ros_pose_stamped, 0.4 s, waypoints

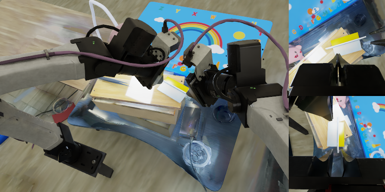R 271 -50 235, 26 81 -52, 95 -31 -1, 19. L 283 50 236, 54 -37 -76, -57 -82 -1, 0. Camera -34 -135 761, 40 34 -85, 37 -91 -19
right_pose: {position: {x: 0.2708, y: -0.0498, z: 0.2350}, orientation: {x: -0.706, y: -0.510, z: -0.396, w: 0.291}}
right_gripper: {position: 0.0191}
left_pose: {position: {x: 0.2834, y: 0.0496, z: 0.2363}, orientation: {x: 0.893, y: -0.284, z: 0.333, w: 0.100}}
left_gripper: {position: 0.0000}

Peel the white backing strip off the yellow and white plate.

right_pose: {position: {x: 0.2748, y: -0.0522, z: 0.2035}, orientation: {x: -0.707, y: -0.509, z: -0.394, w: 0.291}}
left_pose: {position: {x: 0.2844, y: 0.0478, z: 0.2053}, orientation: {x: 0.893, y: -0.284, z: 0.333, w: 0.101}}
